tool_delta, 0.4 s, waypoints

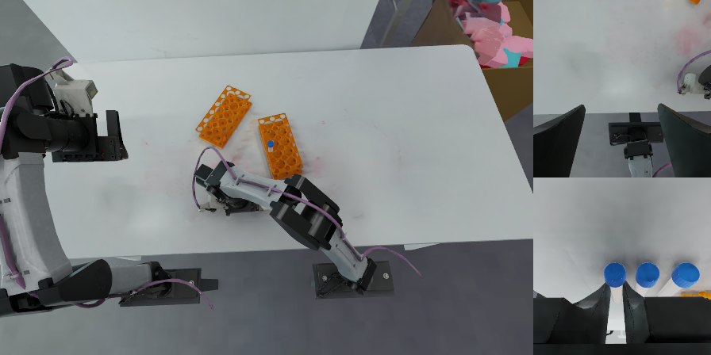R -40 837 224, 19 98 -2, -3 3 100, 13. L -376 538 272, -2 88 48, 100 2 2, 87. Camera 852, -2 93 36, 100 2 0

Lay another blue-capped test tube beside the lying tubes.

R499499502500499500513 L500500500500500500500
